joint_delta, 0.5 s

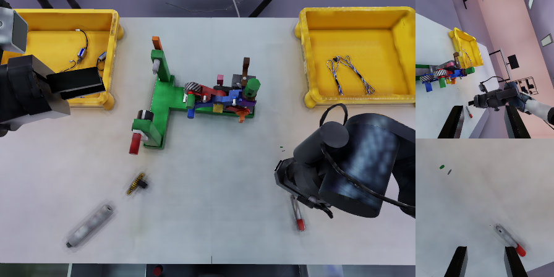R joints -26 -50 40 -127 -39 93 3, 189 -196 66, -5 -1 -100, -53 -85 3, 41. L joints 3 71 3 -123 143 37 112, 309 158 323, 37 -90 -22, -31 -34 89, 45. Camera 143 3 602, 29 0 -96, 1 -100 0

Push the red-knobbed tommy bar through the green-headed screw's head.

R611494488447575488273501 L500500500500500500500501
